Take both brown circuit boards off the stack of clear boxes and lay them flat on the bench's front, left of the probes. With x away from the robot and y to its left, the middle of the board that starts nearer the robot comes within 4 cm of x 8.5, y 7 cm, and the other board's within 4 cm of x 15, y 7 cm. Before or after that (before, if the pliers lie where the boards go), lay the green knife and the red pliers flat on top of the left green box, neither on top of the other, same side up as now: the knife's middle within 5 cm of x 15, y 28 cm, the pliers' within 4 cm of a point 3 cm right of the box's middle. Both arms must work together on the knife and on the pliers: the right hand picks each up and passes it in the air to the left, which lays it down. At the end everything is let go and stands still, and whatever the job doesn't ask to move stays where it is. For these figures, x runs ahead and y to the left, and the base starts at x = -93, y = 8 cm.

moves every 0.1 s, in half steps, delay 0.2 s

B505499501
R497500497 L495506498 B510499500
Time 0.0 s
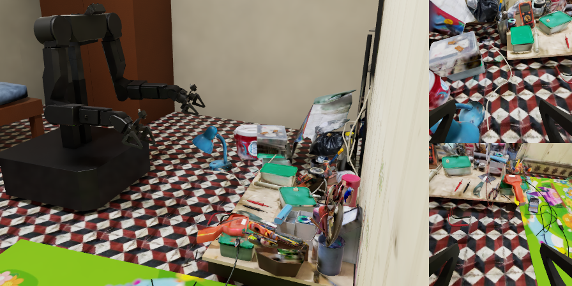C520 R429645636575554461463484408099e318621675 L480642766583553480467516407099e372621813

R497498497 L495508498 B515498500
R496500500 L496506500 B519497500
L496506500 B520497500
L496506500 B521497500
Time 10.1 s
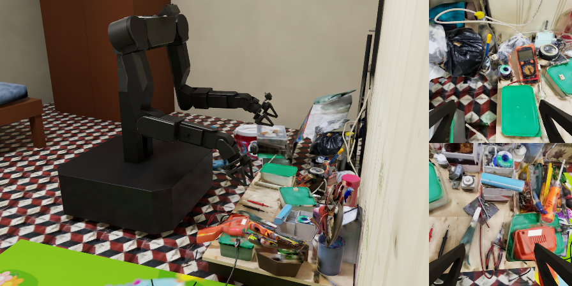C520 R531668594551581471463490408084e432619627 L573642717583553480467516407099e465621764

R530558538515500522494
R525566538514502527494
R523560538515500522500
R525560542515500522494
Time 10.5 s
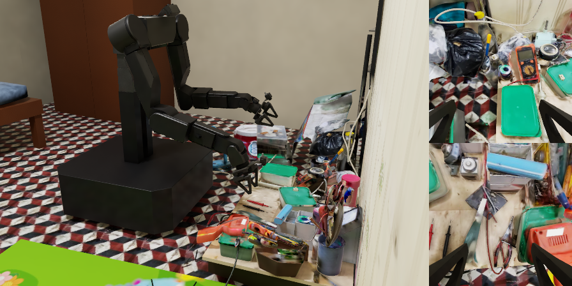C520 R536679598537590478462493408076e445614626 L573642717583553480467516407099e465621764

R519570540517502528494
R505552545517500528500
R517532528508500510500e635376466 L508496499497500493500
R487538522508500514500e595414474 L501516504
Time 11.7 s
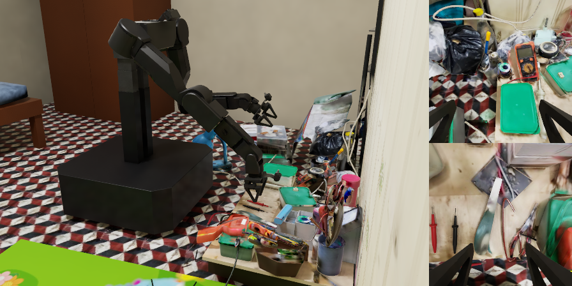C520 R543691606512599490462496408064e477594619 L572643717582554481467516407099e465626764

R499534515 L506494504
R504516526507500508500 L508490503
R506512526508500510500 L508492505
R519508521 L511494506
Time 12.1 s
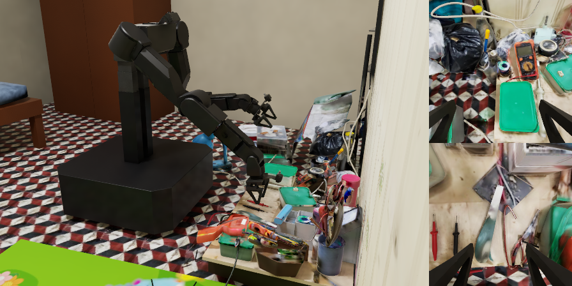C520 R543693606513599491461496408064e476599620 L571644717581555481467515407099e465629764

R520506514502500499500 L511492506
R509516512 L511492506
R506522515 L509490507
R506522515 L510490509
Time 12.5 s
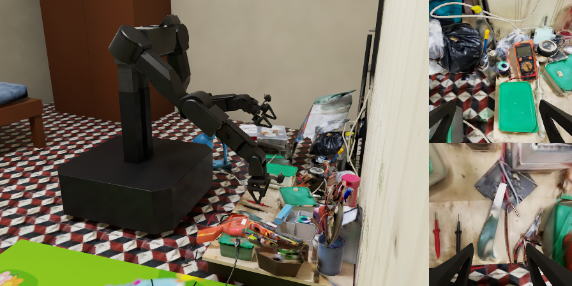C520 R545693607511599492461497408064e477600620 L571645716581555480467515407099e465632764

R506522515 L512488508
R506522515 L512488510
R505522513e500528506 L512488510
R509506512504500505500e508518503 L511488511
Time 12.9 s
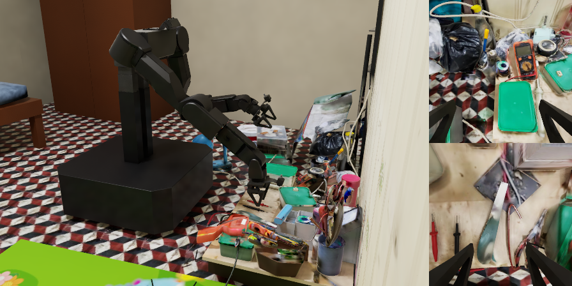C520 R545696607510599493461497408064e477603620 L571645716581555480467515407099e466635764

R508508505 L510490509
R513510499 L510488509
R508520499 L512488508
R508506510504502505500 L510488509
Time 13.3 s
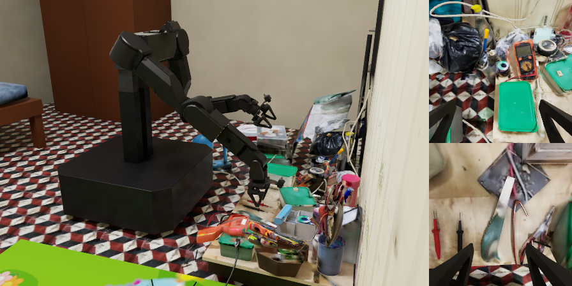C520 R545698609507600495461498408064e478605621 L571645716581555480467515407099e467638764

R511500511505502507500 L512488508
R521496505 L510490509e524518508
R511510500 L511490511e523518508
R491524504502500506500e491538504 L510490509e520518507
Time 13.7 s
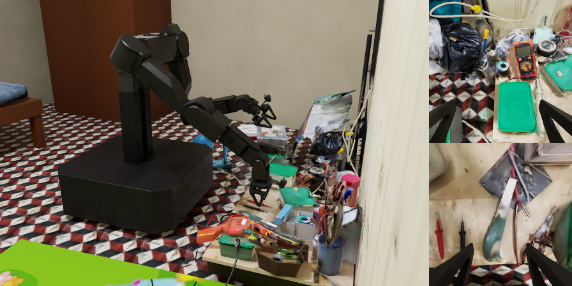C520 R548697610506600496461499408064e480607621 L571645716581555480467514407099e468641764

R486536503e478562509 L508490503
R498540505505504496500 L506492504
R498528501 L508488505
R497528497 L510488505500500494500
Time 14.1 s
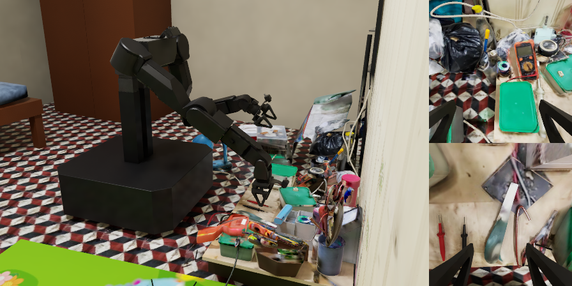C520 R547698610504600496461498408064e481608621 L572645717581555480467515407099e469643764

R503508507504502505500 L509490507
R507502506505502507500 L507490506
R514500503 L507488508e527518503
R515504499500502500500 L509486507e526518501
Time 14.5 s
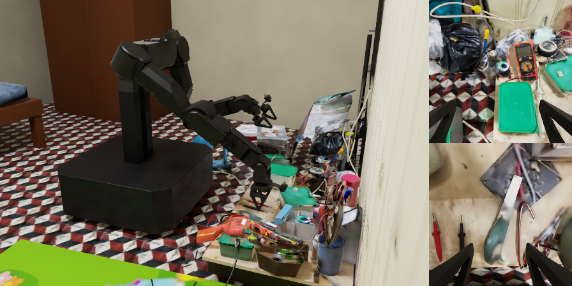C520 R546701611501600499461499408064e481611621 L572645716581555480467515407099e470646764

R495520504503500507500e492542507 L509492507e522518502
R494540500e476566511 L507494506e517520500
R492546507 L507496506e515520501
R501532502 L507494506
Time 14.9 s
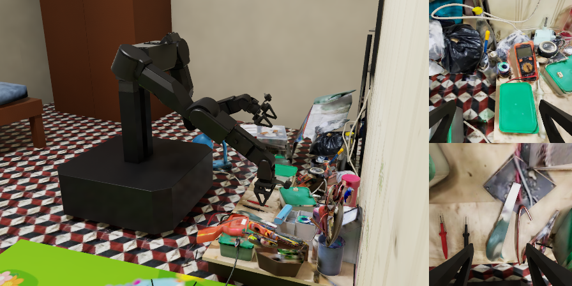C520 R549699610499600498461498408064e484609620 L572644716581555480467515407099e471648764

R499534503e495536504 L507494508
R501520504503502501495e501526504 L507492506
R502520506503502501495 L509492507
R503522503 L507496508
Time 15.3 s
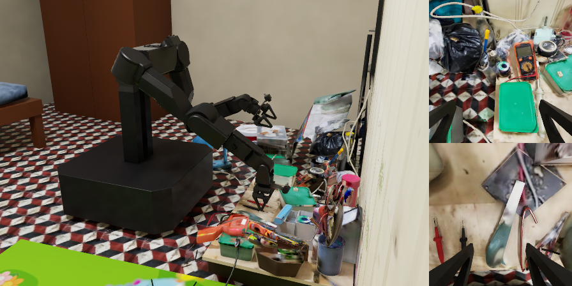C520 R548704611498600500460499408062e482615621 L572644716581555480467515407099e472652764

R503520501 L507490508
R507506502501500502500 L508490510
R505506502 L506490510
R510508498 L508488510
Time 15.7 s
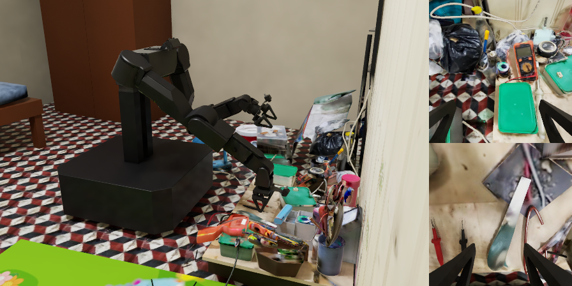C520 R547706612497600501460500408059e482618621 L572645716581555480467515407099e473654763

R507512497e503514501 L507484508
R491516504490504485500 L508482510
R469518510483508472500 L506486510
R436510518484508476500e306738581 L506488510
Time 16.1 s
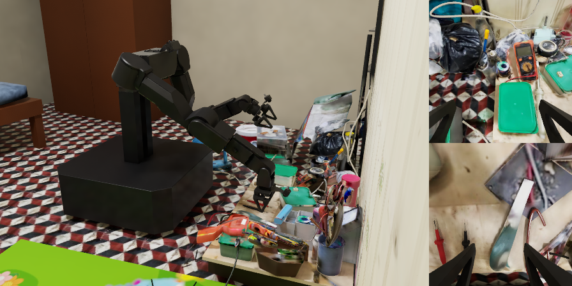C520 R550707612501600500459500409059e483619621 L572645716581555480467515407099e474656763

R408508527488508481500e250804609 L499492513504500505500e510502505
R424496525497524458500e221822626 L502478510e520502501
R434472506488522447500e218802641 L504468511e526506501
R438458511499514453500e242764631 L501472504e529510502
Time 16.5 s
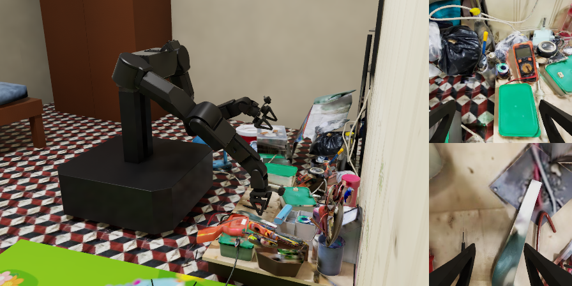C520 R548713615513598484458491410059e482618620 L573646716583552479466515407099e472656764

R427456517505508451500e241742623 L500474504e531516503
R419452501501510446500e245720606 L500474504e533520502
R411454496501512448500e257700581 L500474506e536526503
R399458494503510452500e264684550 L500474506e538532505
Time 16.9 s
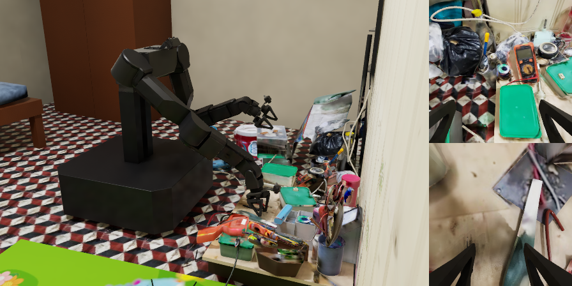C520 R549715618526593473452488413059e470633631 L573646716583552479467515407099e471653763

R394462513509506456500e272670519 L500474506e543536505
R393464528521498466500e279660478 L502472506e545542504
R420442520520482475500e294650442 L500474504e546548504
R427436517521480481500e299650429 L500474504e547552505
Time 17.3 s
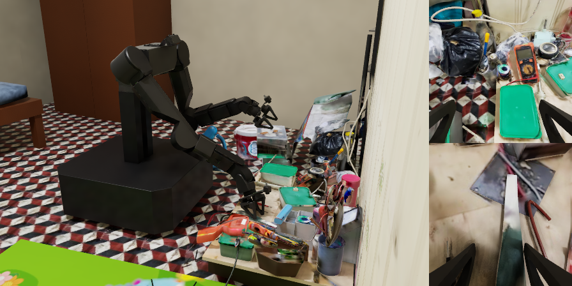C520 R545717615536583458439487422059e462640646 L573646717583552479467516407099e470650763

R430434512519480482500e303652428 L500474504e550558507
R434434506519480482500e307656426 L505472502e548562507
R436434505519480482500e307658426 L505480502e546564508
R436434505520478484500e309658428 L500486506502498506500e550566509
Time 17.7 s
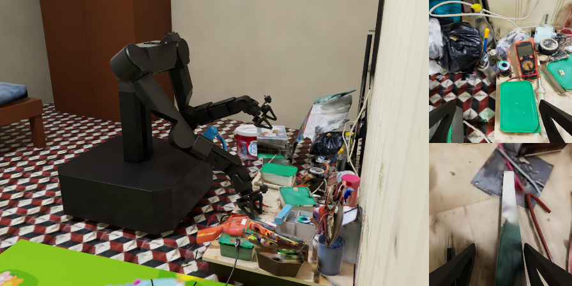C520 R543718617538582458438489423059e460639647 L572645717582553479467515407099e469648763

R439432502518480485500e312660429 L498480505502498506500e554568507
R440432500518484487500e316664429 L501470504e557574508
R446430493515482488500e321666430 L500472506e559580509
R444436489515488488500e322672427 L498476507e559584509
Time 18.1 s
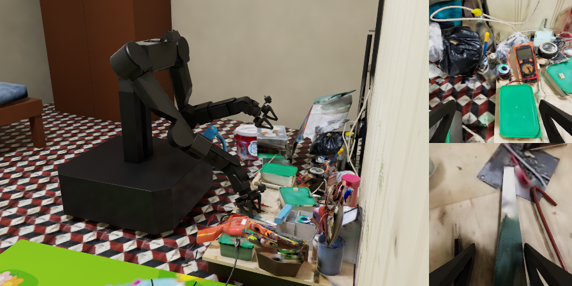C520 R542718620542582461440493421059e459638648 L573646716583552479467515407099e468646763

R450432481508486488500e326676427 L498474507e562590510
R448436481512490491500e330680426 L500474504e564596510
R452436476508488493500e333684427 L500474504e566600511
R453438479510492492500e336688430 L500474504e568606510
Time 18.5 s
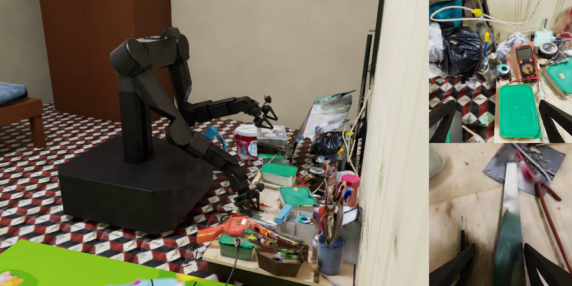C520 R541717622544583464441496419059e457636648 L573646716583552479467515407099e467644762

R455442479508494493500e339692431 L498476505e569612512
R457444478507494495500e341698432 L498474505e571618511
R459446477505494496500e346702433 L498474507e573622513
R463448476503496497500e347706437 L498474507e576628514
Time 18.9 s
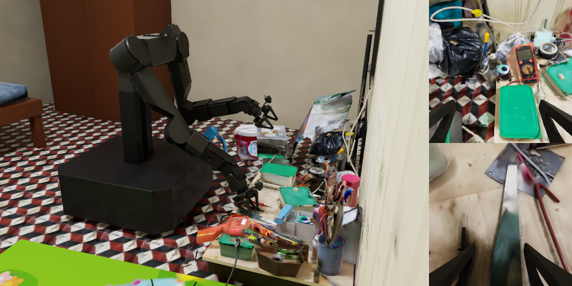C520 R540716622546582467443499418059e455633647 L573646716583552479467515407099e467641762

R462452480e349712440 L500474504e578634513
R469452480e353716447 L498474505e579640515
R471454479e355720451 L498474505e579646515
R470460477e357726452 L498474505e581650516
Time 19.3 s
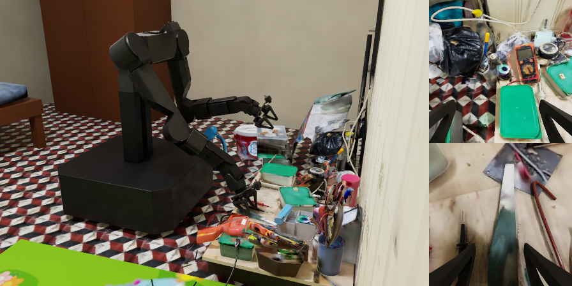C520 R539715622547582469444501417059e454631645 L573646716583552479467516407099e466638762

R473462474e360730453 L498476505e583656515
R474466476e362736454 L498474505e584662517
R479466474e366740457 L498474505e586668516
R476478488507512502500e370744451 L499474503e585674515
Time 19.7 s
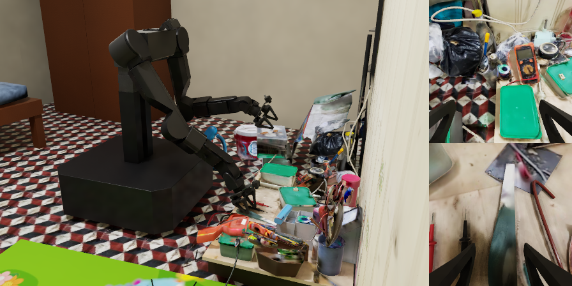C520 R538713621550581470447501415059e453629644 L573646717583552480467515407099e465635762

R486476491e371748443 L502478512e583682511
R488480490e371754443 L502482512e583688511
R488486490e371760443 L502488512e583694511
R488492492e371766443 L502494512e583700511
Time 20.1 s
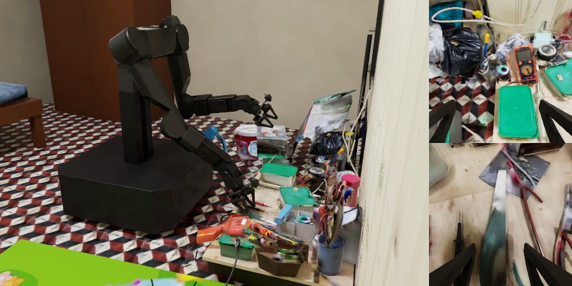C520 R537711619549582469445502417059e452626645 L573644716583552479467515407099e465632762

R490498495e372772444 L502500512e583706511
R492500497e374776446 L502504512e583710511
R494502496e374778446 L501506508e582714507
R496500495e376778445 Le581716503
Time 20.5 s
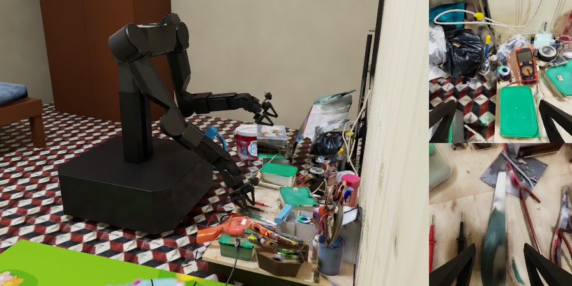C520 R536709619549582470445502417059e452624645 L573642717583553480468515407099e466630763

R499500496e376778445 Le580716501
R499500496e376778445 Le580716501
R499500496e376778445 Le580716501
R498500494e378778444 Le580716501
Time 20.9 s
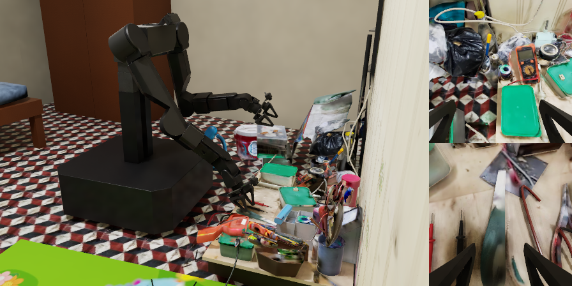C520 R536710619548582470445502417059e452624646 L573643717582553480468516407099e466630763

R499500496e376778445 Le580716501
R499500496e376778445 Le580716501
R499500496e376778445 Le580716501
R499500496e378778444 Le580716501
R502498495501500504500
R505494496503498507500
R518484491505496513500
R531474490508496514500
R549458481509494518500e554466462
R553456486513492523500e572452470
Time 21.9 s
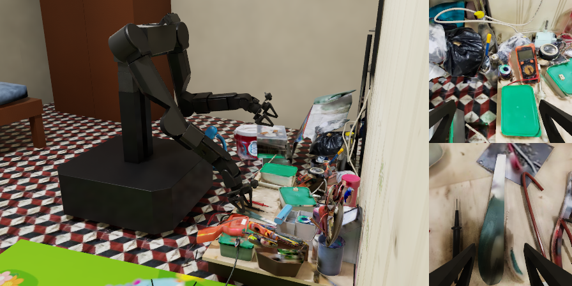C520 R534711620540588474446500416059e454623645 L573643717582553480467516407099e466630763

R555452470503484525500
R544448475509492529500
R524470508508496521500e553472520
R528494511 L502496499
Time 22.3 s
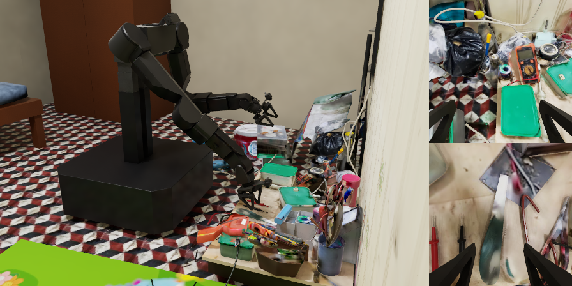C520 R540704615524596485451499413059e466615641 L573643717582553480467516407099e466630763

R522484517509496512500 L503492497
R518488519511496511500 L505488496
R535490508 L505486496
R527500513 L503486497
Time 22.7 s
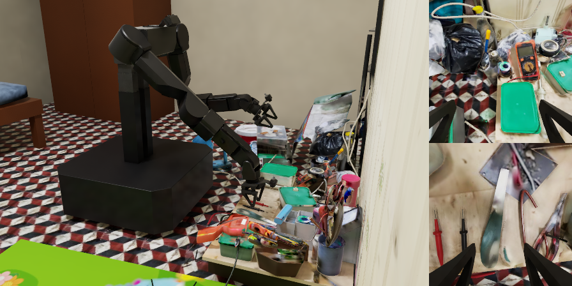C520 R541701615514599490453498412059e473612642 L572645717581555481467516407099e466632764

R527470515508496510500 L505484496498500494500
R527472515509496512500 L506484498
R542480503 L506484498
R520508512 L507480497498500494500
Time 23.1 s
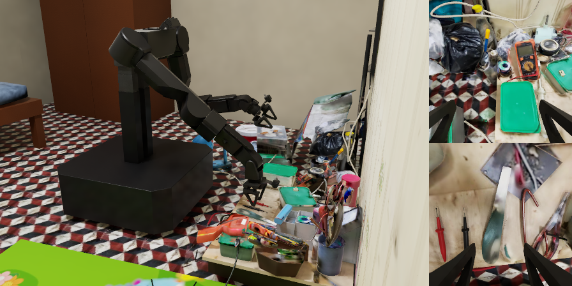C520 R543699615509599494454499411059e475612641 L572645717581555480467516407099e466635764

R505522518 L510484498498500494500
R515482516507494512500 L510484498497500493500
R515480516507494512500 L508482499499500492500
R532488505 L508482499500500494500
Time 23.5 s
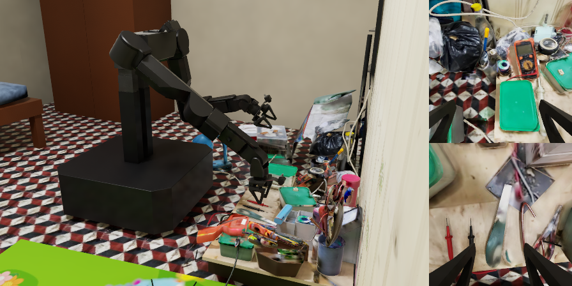C520 R546697614507600495454499411059e478612640 L572645717581556480467515407099e466637764

R521504511 L508480499
R510518515 L510478498498498494500
R519470510509494512500 L509480496498500494500
R513470501507496512500 L509480495497500493500
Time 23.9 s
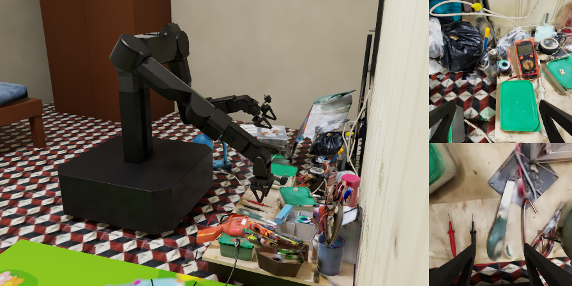C520 R548696615505600497455499410059e480612640 L572646717581556481467516407099e467640764

R530482484 L507482497498500494500
R507512495 L506482500e516518496
R494526500 L510478498497500493500
R494528500 L508480499497498493500
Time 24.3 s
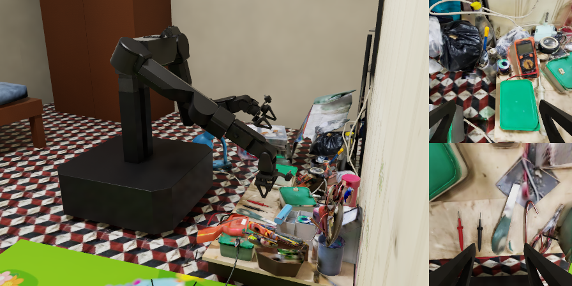C520 R551691615500600500458500409059e483612639 L572646717580556480466515407099e468643764

R495526498 L506482498498498494500
R507484495505498509500 L507480497498500494500
R507484497505498509500 L507478497497500493500
R520494490 L508478499497500493500
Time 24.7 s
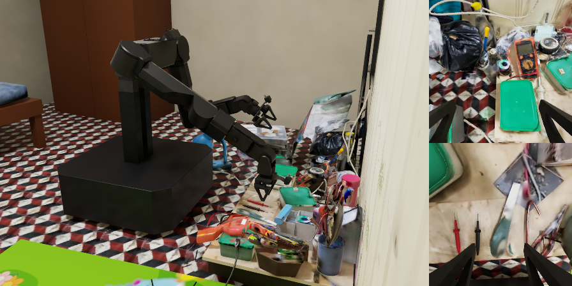C520 R549695616497600501458500409059e483615639 L572646717581556480467515407099e469646764

R513506491 L506480500
R503516492 L508480499
R512474491503498507500 L508480499498500494500
R512474491503498507500 L506480498
